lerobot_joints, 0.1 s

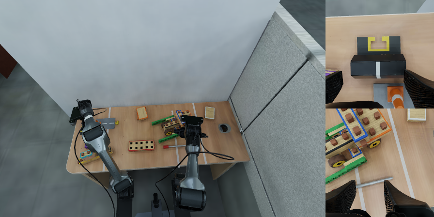R joints -11 61 -48 -2 59 3, 230 -200 168, 39 -8 -92, -20 -98 0, 42. L joints 25 122 -97 15 66 -69, 368 414 54, -3 25 -97, 100 3 -3, 90. Camera -173 -37 1026, 56 -3 -83, -4 -100 0
{"right_j1.pos": -11.2, "right_j2.pos": 61.2, "right_j3.pos": -48.1, "right_j4.pos": -1.9, "right_j5.pos": 59.1, "right_j6.pos": 2.6, "right_grip.pos": 42, "left_j1.pos": 25.4, "left_j2.pos": 122.3, "left_j3.pos": -97.3, "left_j4.pos": 15.1, "left_j5.pos": 65.7, "left_j6.pos": -69.2, "left_grip.pos": 91}

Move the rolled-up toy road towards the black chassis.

{"right_j1.pos": -11.2, "right_j2.pos": 61.2, "right_j3.pos": -48.1, "right_j4.pos": -1.9, "right_j5.pos": 59.1, "right_j6.pos": 2.6, "right_grip.pos": 43, "left_j1.pos": 26.2, "left_j2.pos": 125.1, "left_j3.pos": -96.6, "left_j4.pos": 14.9, "left_j5.pos": 61.4, "left_j6.pos": -69.3, "left_grip.pos": 100}
